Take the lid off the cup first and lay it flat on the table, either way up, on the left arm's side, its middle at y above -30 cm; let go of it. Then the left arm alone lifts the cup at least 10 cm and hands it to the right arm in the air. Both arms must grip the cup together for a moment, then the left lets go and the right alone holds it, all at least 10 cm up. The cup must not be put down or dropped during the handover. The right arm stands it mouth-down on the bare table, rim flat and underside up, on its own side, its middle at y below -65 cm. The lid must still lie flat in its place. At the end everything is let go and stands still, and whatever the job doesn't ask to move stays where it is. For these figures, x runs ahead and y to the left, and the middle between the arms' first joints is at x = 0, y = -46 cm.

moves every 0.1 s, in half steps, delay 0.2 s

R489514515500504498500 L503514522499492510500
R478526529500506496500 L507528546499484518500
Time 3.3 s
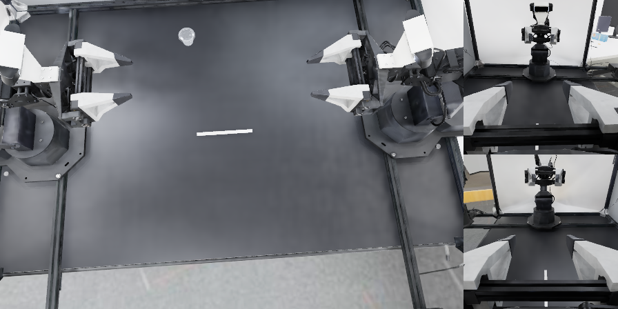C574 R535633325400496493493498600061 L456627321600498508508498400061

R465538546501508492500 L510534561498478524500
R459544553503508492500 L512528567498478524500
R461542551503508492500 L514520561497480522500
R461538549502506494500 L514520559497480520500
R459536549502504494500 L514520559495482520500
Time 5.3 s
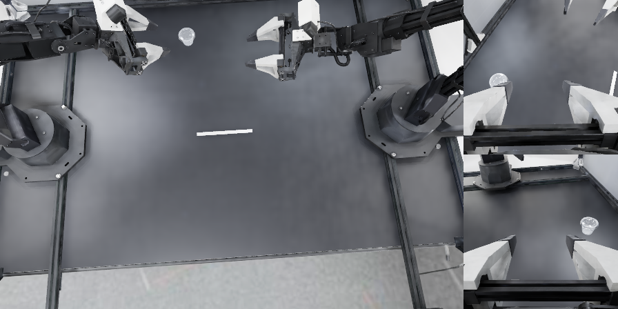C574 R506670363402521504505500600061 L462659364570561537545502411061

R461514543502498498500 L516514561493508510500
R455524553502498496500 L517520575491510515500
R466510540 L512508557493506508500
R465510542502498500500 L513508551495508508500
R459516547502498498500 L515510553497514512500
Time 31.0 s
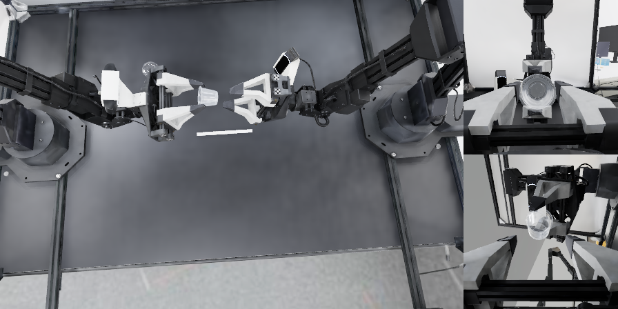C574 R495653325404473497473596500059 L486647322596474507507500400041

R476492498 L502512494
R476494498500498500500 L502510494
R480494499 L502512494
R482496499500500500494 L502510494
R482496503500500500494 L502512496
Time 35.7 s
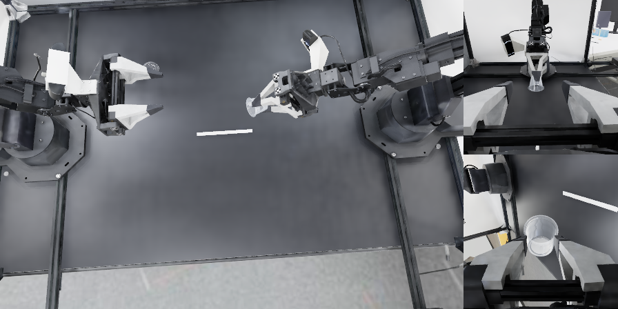C574 R515666325419559498559581505031 L467638320600498507507501400060

R557538506503500456500 L502524498499500508500
R554540505503500456500 L502522498498500506500
R554540505503500458500 L502524498500500506500
R555542507503502456500 L504522496500502506500
R557544506503502456500 L504522496500502506500
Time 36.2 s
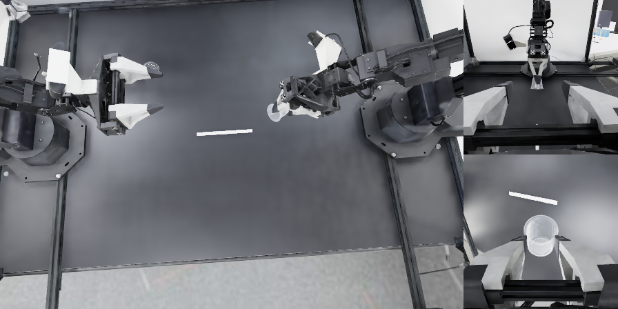C574 R527675326444583500582556506031 L467638321600498508508500400060

R556546504503502454500 L504522496498502506500
R557546506503502454500 L502522498498502506500
R556546504503500454500 L504524498499502508500
R554546505503502452500 L504524500499500508500
R550544505503502452500 L502522500498500506500
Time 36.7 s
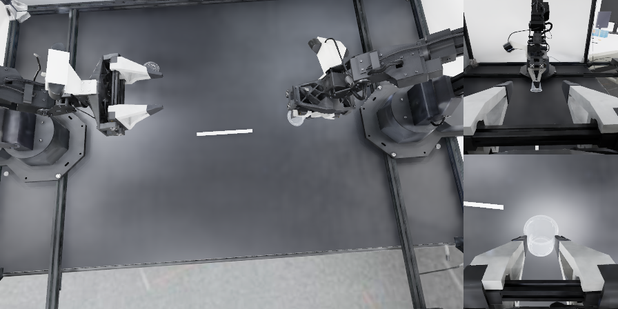C574 R540684327474597501596526506031 L467638320600498506506501400060

R542542503502502462500 L502520500498500506500
R536542504500502470500 L502520500498500506500
R524544502501502484500 L504522500498500506500
R520550505501502490500 L504522500498500506500
R516550505502502494500 L502520500498500506500
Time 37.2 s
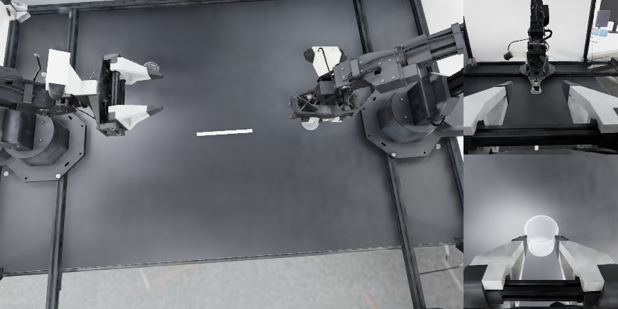C574 R547692327497600502600502507030 L467638320600498506506500400060

R514546503500502494500 L504522500500500506500
R514532503500502494500 L504522500500500506500
R514520503500502494500 L504522500498500506500
R514514503502502494531 L502522498499500508500
R514512503502502494531 L502524498499500508500
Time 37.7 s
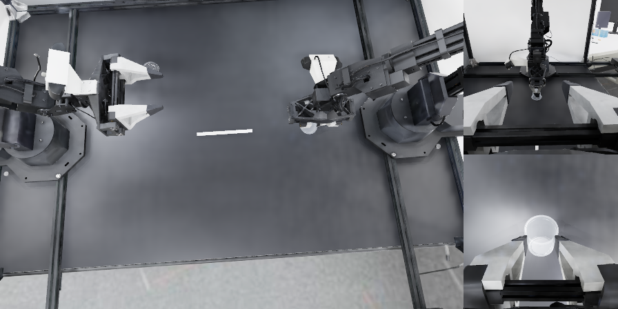C574 R548699327498600502600502507030 L467638320600498507507500400060

R516510505502502494520 L504522500500500506500
R516508503500502494500 L504520496
R516496503500502494500 L504520496500502506500
R514482503500502494500 L502522498500502506500
R512456505 L504522498499500508500
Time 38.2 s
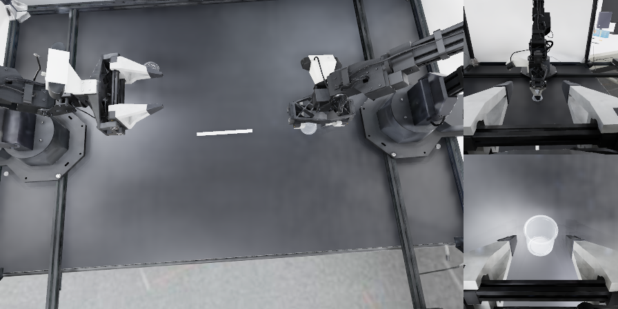C574 R548699327498600502600502507059 L467638321600498507507500400060

R506438504 L504522498499500508500
R502450504 L502522498498500506500
R500456504 L504522498500502506500
R500458504 L504520496
R500458504 L504520498498502506500
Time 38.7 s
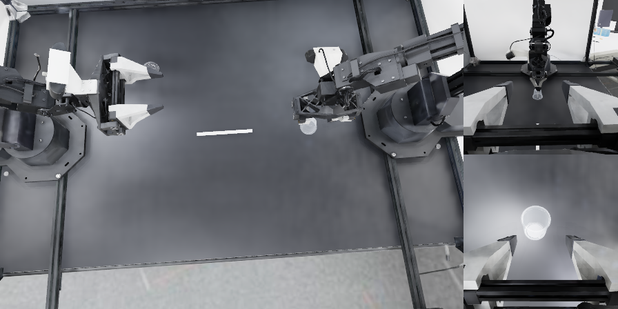C574 R549690327500600502600500508059 L467639321600498507507500400060

R502464504 L502522498498500506500
R502472504 L502520500498500506500
R500476504 L504520498498500506500
R500480504 L504522500498500506500
R500480504 L504522498498500506500
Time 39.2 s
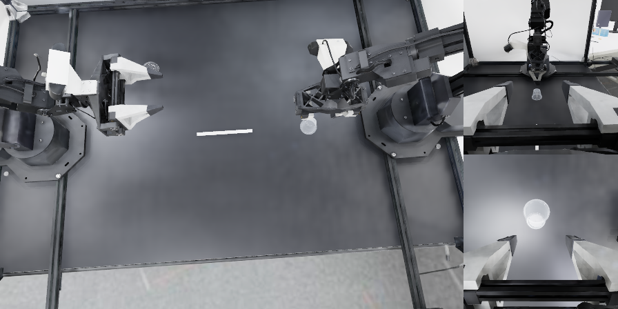C574 R549683327500600502600500508059 L467639320600498507507500400060

R500480504 L504520498
R498478504 L504520498500502506500
R498484504 L504520496500502506500
R498492504 L502522496498502506500
R500496504 L504520498498500506500
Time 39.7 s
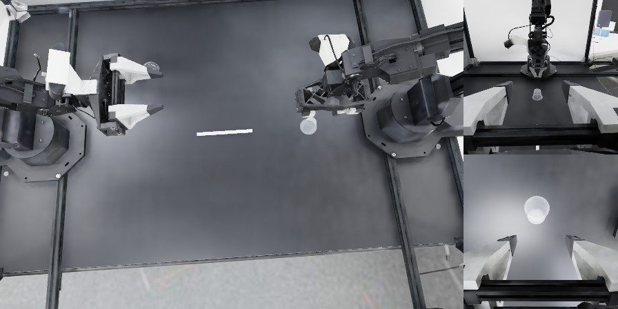C574 R549680327500600502600500508059 L467638320600498507507501400060

R500496504 L502520500498500506500
R500496504 L504520498498500506500
R500498504 L504522498498502506500
R500498504 L502522498500502506500
R500498504 L504520498500500506500
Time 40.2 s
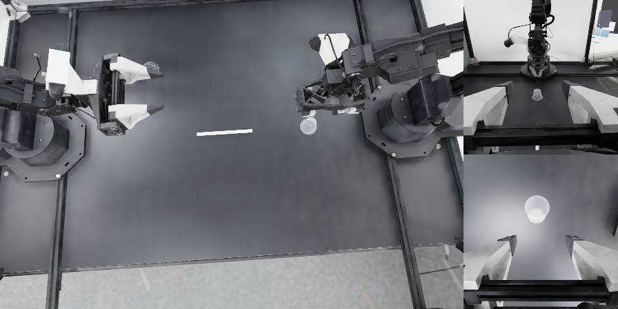C574 R549680327500600502600500508059 L467638320600498507507500400060

R500498504 L502520502498500506500
R500498504 L502522500498500506500
R500498504 L504522498498500506500
L504522500498500506500
L502522500498500506500
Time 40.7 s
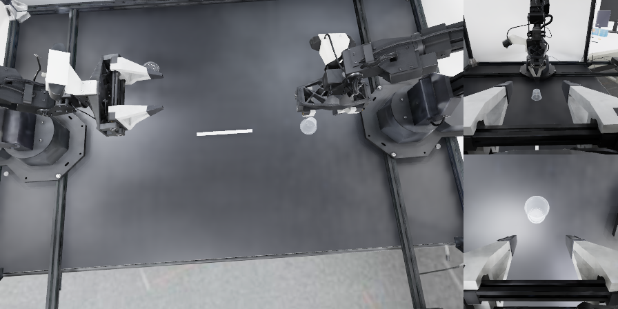C574 R549679327501600502600499507059 L467638320600498507507500400060

L504522500500500506500
L504522498498500506500
L502520498498502506500
L502522498500502506500
L504522498501500508500
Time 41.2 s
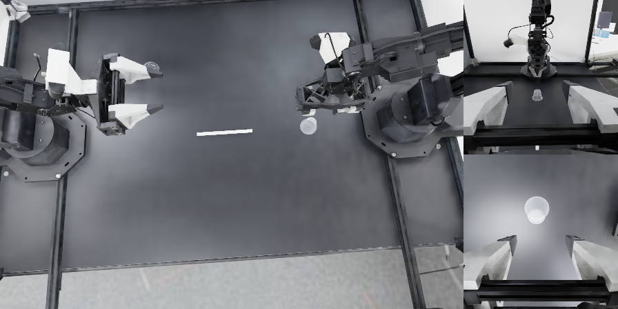C574 R549679327501600502600499507059 L467638320600498507507500400060

L502522500499500508500
L504522500498500506500
L504520498
L504520498
L504522500498500506500
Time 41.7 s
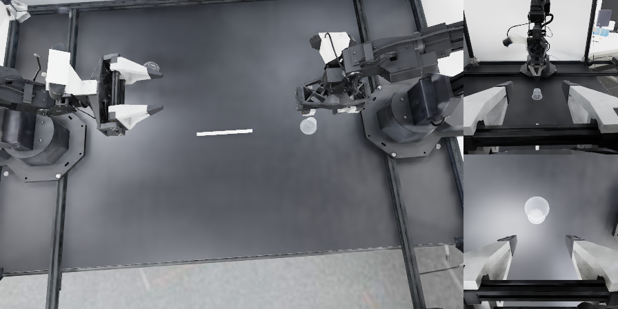C574 R549679327500600502600499507059 L467638320600498507507500400060

L502522498501502508500
L502522498501502508500
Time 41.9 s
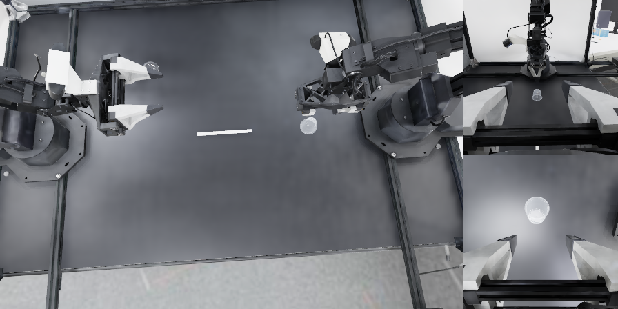C574 R549679327500600502600499507059 L467638320600498507507501400060

done
